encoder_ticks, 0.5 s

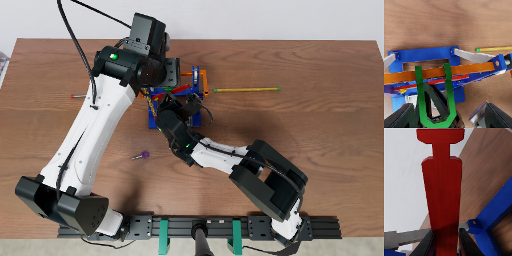R joints 52 119 65 35 39 79, 412 102 135, 95 19 -26, -15 -44 -88, 19. L joints -20 100 103 -61 4 -20, 407 96 264, 48 -24 -84, -7 -97 23, 60. Camera 60 34 796, 34 -1 -94, 0 -100 1
2641,3400,2783,2443,2487,2950,19,1821,3180,3220,1355,2096,1822,60

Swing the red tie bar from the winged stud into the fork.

2642,3418,2739,2535,2475,3102,0,1821,3180,3220,1355,2096,1822,60
